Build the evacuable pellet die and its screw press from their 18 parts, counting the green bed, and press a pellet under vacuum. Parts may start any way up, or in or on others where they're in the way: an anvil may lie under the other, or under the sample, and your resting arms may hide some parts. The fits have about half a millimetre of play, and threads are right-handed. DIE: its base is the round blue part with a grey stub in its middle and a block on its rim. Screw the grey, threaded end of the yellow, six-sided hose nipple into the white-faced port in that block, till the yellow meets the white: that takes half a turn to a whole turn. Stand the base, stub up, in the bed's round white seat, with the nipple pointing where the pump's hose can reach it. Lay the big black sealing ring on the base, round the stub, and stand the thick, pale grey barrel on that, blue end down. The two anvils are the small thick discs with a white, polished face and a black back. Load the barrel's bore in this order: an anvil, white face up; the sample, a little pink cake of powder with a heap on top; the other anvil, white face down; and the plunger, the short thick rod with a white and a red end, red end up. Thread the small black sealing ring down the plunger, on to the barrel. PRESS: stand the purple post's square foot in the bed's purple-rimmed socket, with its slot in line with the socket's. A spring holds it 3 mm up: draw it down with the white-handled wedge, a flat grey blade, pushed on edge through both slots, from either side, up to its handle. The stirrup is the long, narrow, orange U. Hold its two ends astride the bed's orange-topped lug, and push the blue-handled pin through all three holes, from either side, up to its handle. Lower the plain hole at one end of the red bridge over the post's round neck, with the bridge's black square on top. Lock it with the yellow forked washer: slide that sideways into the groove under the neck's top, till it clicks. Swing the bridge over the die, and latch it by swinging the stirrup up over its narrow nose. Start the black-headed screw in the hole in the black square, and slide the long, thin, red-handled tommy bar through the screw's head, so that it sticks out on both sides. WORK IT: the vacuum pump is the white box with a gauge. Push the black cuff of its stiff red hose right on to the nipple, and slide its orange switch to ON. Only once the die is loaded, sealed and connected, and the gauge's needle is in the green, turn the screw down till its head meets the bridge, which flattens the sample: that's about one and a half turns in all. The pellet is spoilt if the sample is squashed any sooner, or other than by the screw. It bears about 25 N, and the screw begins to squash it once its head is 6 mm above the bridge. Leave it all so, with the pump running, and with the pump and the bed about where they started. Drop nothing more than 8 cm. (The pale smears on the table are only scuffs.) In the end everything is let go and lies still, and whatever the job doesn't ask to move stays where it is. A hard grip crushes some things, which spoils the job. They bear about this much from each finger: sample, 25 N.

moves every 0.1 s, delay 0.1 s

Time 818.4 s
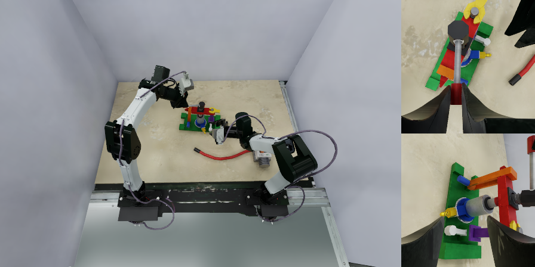C561 R506709375408528527500430572055 L480688399575562521528499404015

L506502503
L507503504501500499500
L509503504502500498500
L510504504
L511504504
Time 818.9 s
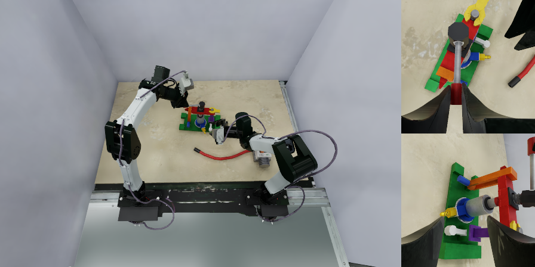C561 R506709375408528527500430572055 L481689399577560522528498404015

L510504504502500499500
L510504504
L509504504
L507504503
L506504503
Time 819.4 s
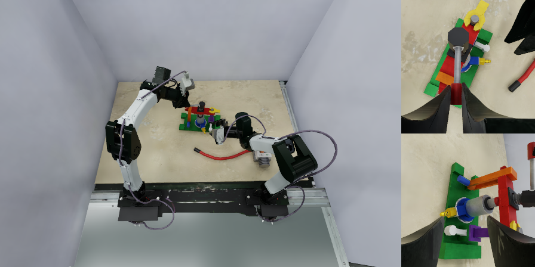C561 R506709375408528527500430572055 L483689400578559522529498404015

L506504503
L506504503
L506504503
L506504503
L506504503
L505504503
L503504503
L502504502
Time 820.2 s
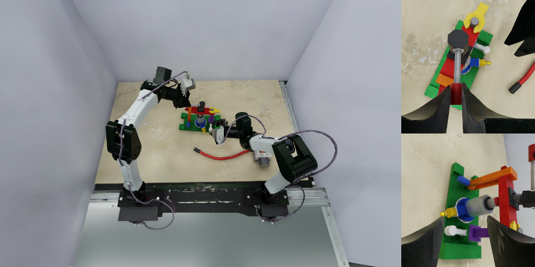C561 R506709375408528527500430572055 L484689400578559522528499404015

L502504502
L502504502
L502504502
L502504502
L501504502
L501504502
L501504502
L501504502
L500504502
L503503502
L506503503
L509504503500500500500
L511504504
L513504504500500499500
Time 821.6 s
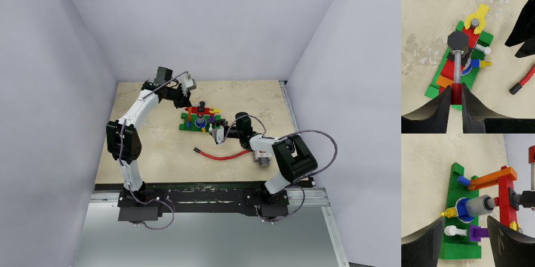C561 R506709375408528527500430572055 L484689400577559523529500404015

L515505505
L517505506
L518506506501502498500
L520507507501502497500
L519507507501502497500
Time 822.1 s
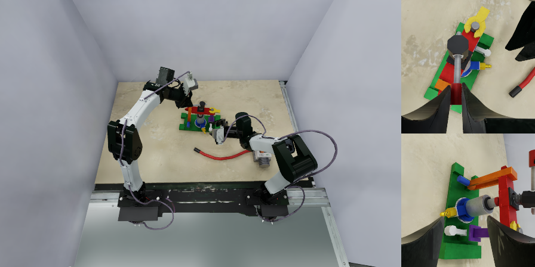C561 R506709375408528527500430572055 L487689401577559524530500405015

L518507506500502498500
L516506506
L513506505
L511505504
L506504503
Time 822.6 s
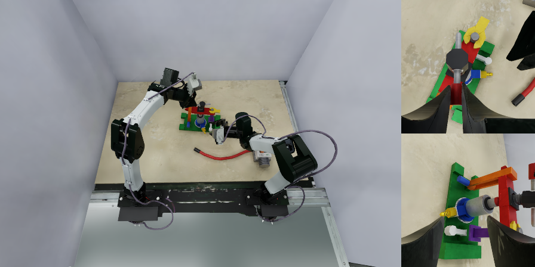C561 R506709375408528527500430572055 L491690402578557524528501404015

L504503503
L503503502
L503503502
L502503502
L502503502
L502503502
L502503502
L502503502
